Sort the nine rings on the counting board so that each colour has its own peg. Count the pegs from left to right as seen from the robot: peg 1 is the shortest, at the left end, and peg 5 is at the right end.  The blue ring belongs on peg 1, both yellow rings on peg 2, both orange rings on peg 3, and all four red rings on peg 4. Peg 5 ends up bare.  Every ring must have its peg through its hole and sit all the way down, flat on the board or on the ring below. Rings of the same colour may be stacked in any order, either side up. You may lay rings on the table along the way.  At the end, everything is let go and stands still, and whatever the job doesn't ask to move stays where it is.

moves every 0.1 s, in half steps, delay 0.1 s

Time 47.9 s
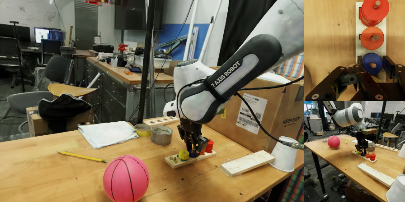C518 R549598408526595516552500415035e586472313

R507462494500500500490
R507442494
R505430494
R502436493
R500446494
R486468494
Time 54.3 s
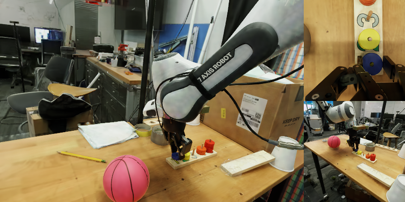C518 R533595397527595516552500415035e583471309

R499504502
R499504502
R499504502
R499504502
R499504502
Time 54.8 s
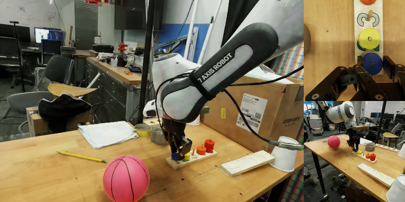C518 R533595397527595516552500415035e583471309

R501504502
R501504502
R501504502
R499504502
R499504502
R499506502
R499506502
R499506502
R499506502
R499508502
R499508502
R497512505
R494518508
R494518508
R500500500
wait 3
R500492500
R500482500
R500478500
R501472502
R501480502
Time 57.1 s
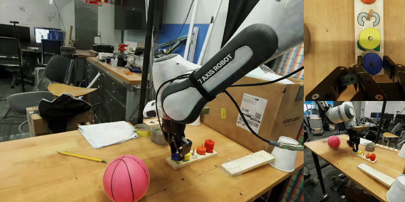C518 R533596397526595516552500415035e582472309

R501488502
R501496502
R501500502499498498490
R501502502
hold
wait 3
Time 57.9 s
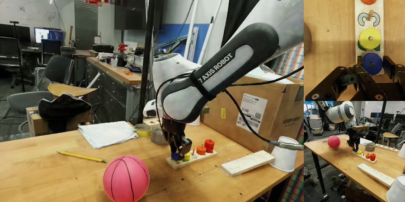C518 R533595397526595516552500415035e583471309

hold
R501500504
R500500506
R500500506
R499500504
R499500504
R499500504
R499500504
R497500505
R497500503
R498502501
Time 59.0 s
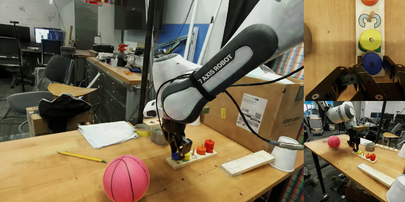C518 R533595398526595517553500415035e583472309

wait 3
R500500500
R500502500
hold
hold
R500504500
R500504500
R500506500
R497510503
R495514506
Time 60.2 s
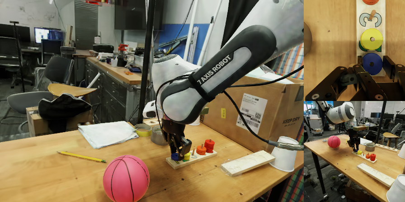C518 R533596398527595516553500415035e582472310

R493512506
R493508506
R495504506
R495502504
R497500503
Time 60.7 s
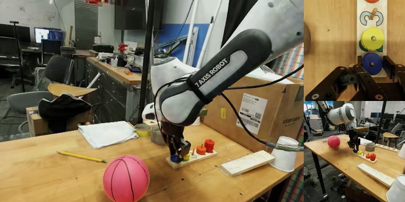C518 R533598398527595516553499415035e581473311

hold
hold
hold
hold
hold
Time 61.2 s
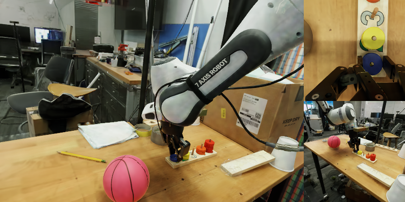C518 R532598398526595517553500415035e581473311

hold
R501500498500502500528
R501498498500502500528
R507496504500502500527
R515492508500502500519
R535488519500502500511
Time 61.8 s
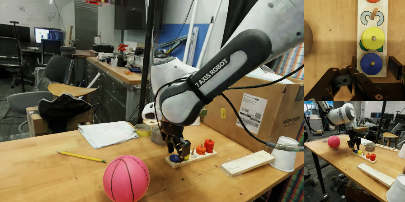C518 R532598399526595516553500415056e581473311

R550486529
R568484541
R580484545
R564484533
R563488530498496501500
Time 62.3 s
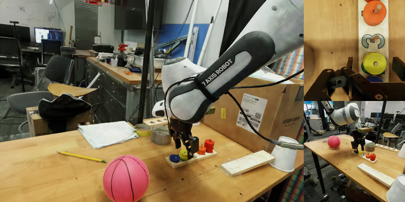C518 R540597404527595516550501414063e583473313

R559492524
R556494521
R553496518
R546500514
R538502510498496501500
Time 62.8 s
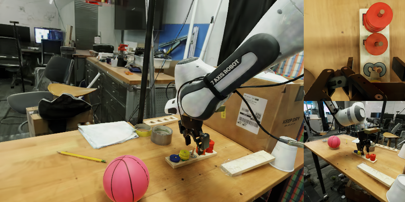C518 R552597412527595516549501413063e586473314

R531504506
R526504503
R523504502
R523506502498494499500
R521506502498494499500
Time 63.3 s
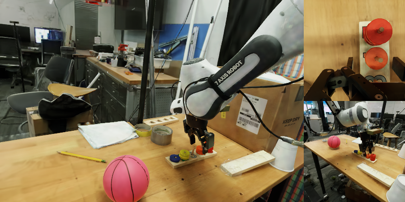C518 R556597414527595516549501413063e587473315

R516508499
R512510499
R510508497
R509504495
R509502495
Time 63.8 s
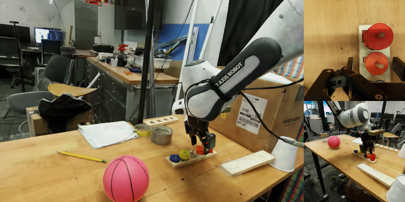C518 R557598415527595516549501413063e587473316

R509500495
R507500496
R505500494
R500498494
R498496494
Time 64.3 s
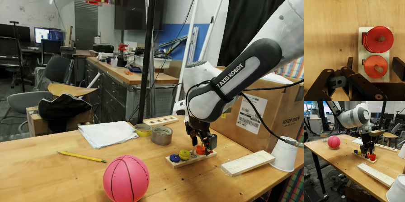C518 R559599415527595516551500414063e587473316

R498496494
R499496496
R499496496
R499496496
R499496496
hold
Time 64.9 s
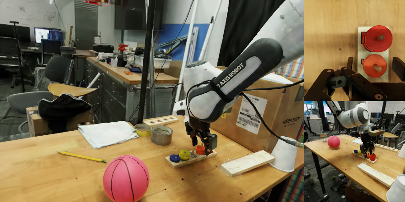C518 R559599415527595516551500414063e588473315

hold
hold
hold
hold
R498502501498502501461
R498502499498502501461
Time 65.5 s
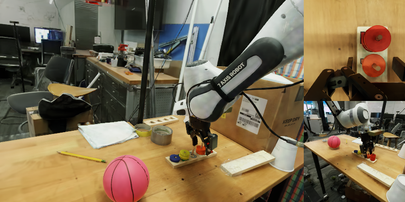C518 R559598415527595516551500414062e588473315

R499500498500502500465
R500500500500500500474
R500500500500500500482
R499500498500500500489
R501484496500500500489
